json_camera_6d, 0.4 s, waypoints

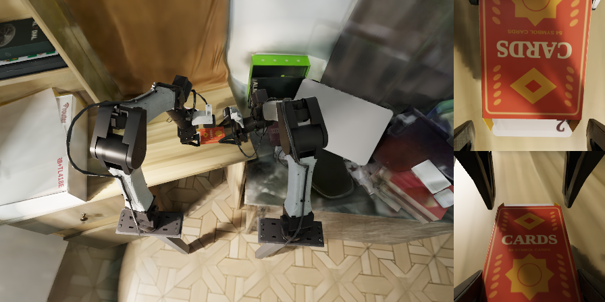R -20 -65 934, -91 28 30, -10 -87 49, 62. L -112 -60 927, 32 44 84, 13 86 -50, 77. Camera 848, 1 -46 -89
{"right": {"position": [-0.020, -0.065, 0.934], "rotation": [-0.399, -0.416, -0.817, -0.098, -0.867, 0.489], "gripper": 0.062}, "left": {"position": [-0.112, -0.060, 0.927], "rotation": [0.940, -0.270, -0.211, 0.134, 0.857, -0.498], "gripper": 0.077}}

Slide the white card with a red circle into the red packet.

{"right": {"position": [-0.020, -0.065, 0.934], "rotation": [-0.393, -0.421, -0.818, -0.091, -0.867, 0.490], "gripper": 0.040}, "left": {"position": [-0.125, -0.070, 0.908], "rotation": [0.922, -0.369, -0.121, 0.262, 0.821, -0.507], "gripper": 0.078}}
